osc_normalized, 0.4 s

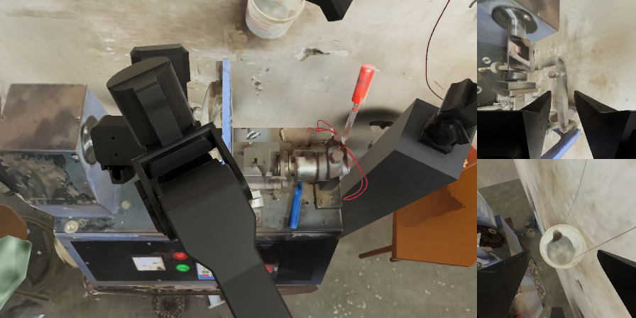R 350 -310 282, 76 0 -65, 0 -100 0, 86. L 436 8 290, 61 -47 -64, 33 -59 74, 29. Camera 228 166 757, 15 -29 -95, -88 -48 0

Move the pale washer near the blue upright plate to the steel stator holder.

[0.000, 0.000, 0.000, 0.000, 0.000, 0.000, -1.00, -0.032, 0.027, 0.023, -0.061, -0.091, -0.003, 0.30]
